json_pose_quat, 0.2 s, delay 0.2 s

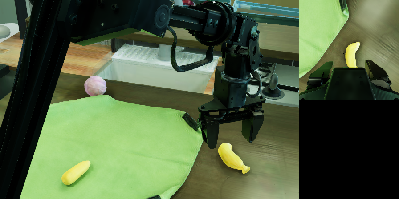R 378 -131 49, 0 0 -100, 61 -80 0, 55. Camera -151 -199 404, 82 29 -49, 34 -94 0
{"arm": {"position": [0.378, -0.131, 0.049], "rotation": [0.001, -0.947, -0.320, -0.002], "gripper": 0.055}}

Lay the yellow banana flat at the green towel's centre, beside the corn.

{"arm": {"position": [0.378, -0.133, 0.037], "rotation": [-0.001, -0.947, -0.322, 0.000], "gripper": 0.056}}
